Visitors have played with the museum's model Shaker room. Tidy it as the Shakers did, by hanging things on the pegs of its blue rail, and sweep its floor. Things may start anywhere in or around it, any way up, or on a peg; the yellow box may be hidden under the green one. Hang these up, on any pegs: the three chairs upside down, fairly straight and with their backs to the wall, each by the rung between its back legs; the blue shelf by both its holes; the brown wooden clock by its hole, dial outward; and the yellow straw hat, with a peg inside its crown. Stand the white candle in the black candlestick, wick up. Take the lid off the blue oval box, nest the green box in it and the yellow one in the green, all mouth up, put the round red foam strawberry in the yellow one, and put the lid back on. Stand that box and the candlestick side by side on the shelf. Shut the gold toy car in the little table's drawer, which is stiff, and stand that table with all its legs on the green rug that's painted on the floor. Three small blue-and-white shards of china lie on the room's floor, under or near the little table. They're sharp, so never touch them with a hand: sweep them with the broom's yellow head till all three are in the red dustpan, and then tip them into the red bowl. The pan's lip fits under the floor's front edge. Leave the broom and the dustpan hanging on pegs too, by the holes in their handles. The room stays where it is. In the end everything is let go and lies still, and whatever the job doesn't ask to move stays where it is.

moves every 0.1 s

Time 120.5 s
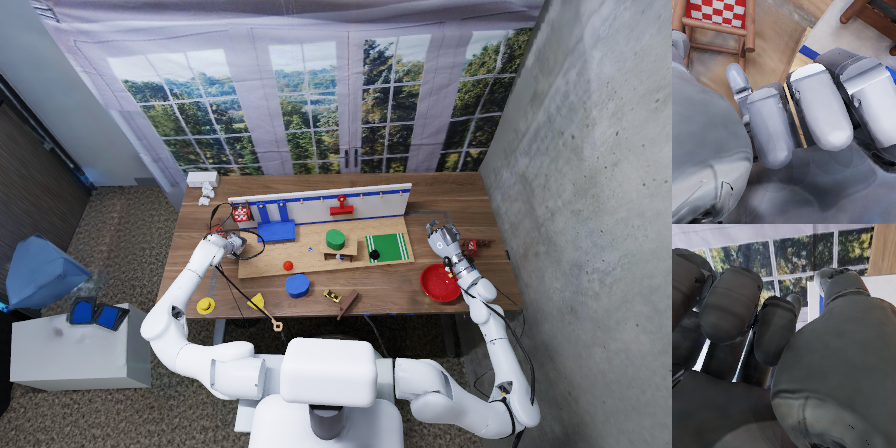C557 R597777433531527591563566459019e616760279 L382827444435528571569561539033e385752329

L498502499497497502500
L497502501497496502500
L494502501496495503500
L495503501496494504500
L499501502498497502500
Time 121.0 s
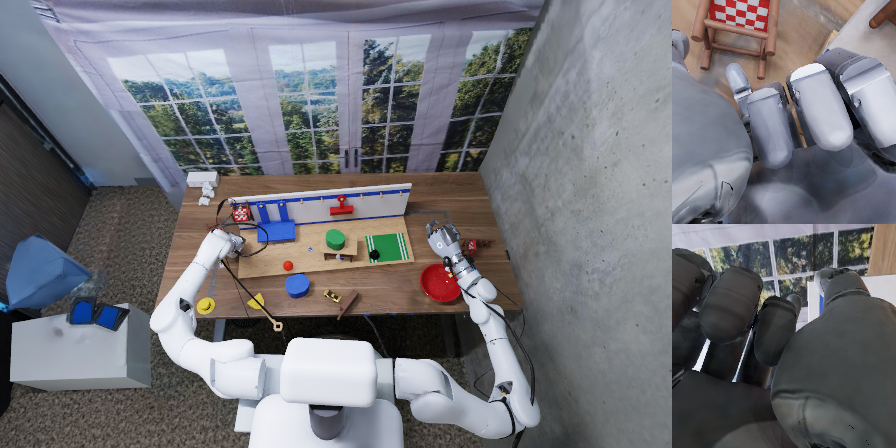C557 R597777433531527591563566459019e616760279 L379829444428528564562567540033e389753334

L503500502
hold
hold
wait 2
L490504504
L481507509499501501500
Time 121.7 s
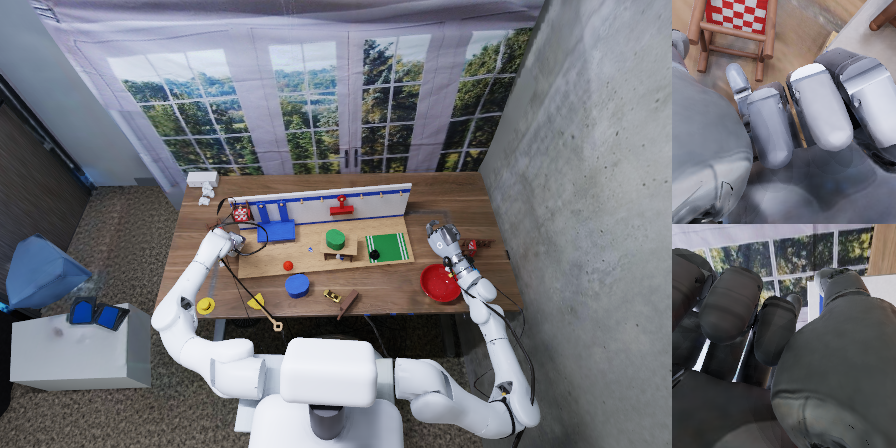C557 R597777433531527591563566459019e616760279 L378830445429528564563567540033e389753335

L480506510
L486505510
L491505506500500499479
L494505501500500499479
L497503499500500500483
